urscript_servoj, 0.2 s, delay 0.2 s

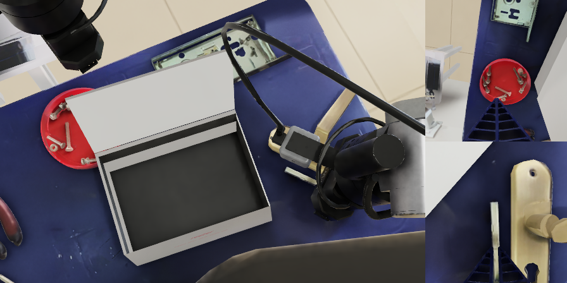R joints -68 -56 100 -106 -51 39 -62, 309 -154 18, 16 24 -96, 84 -55 0, 8. L joints -72 40 -49 -65 70 88 113, 483 163 178, 5 -9 -99, -86 -50 0, 0. Camera 131 30 905, 28 -3 -96, -12 -99 0
servoj([-1.1876, -0.9859, 1.7433, -1.8533, -0.8850, 0.6883, -1.0767]) # right
rq_move(235) # right
servoj([-1.2541, 0.6899, -0.8594, -1.1260, 1.2149, 1.5366, 1.9709]) # left
rq_move(255) # left

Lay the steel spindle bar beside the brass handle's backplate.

servoj([-1.1555, -0.9863, 1.7076, -1.8493, -0.8832, 0.7052, -1.1029]) # right
rq_move(203) # right
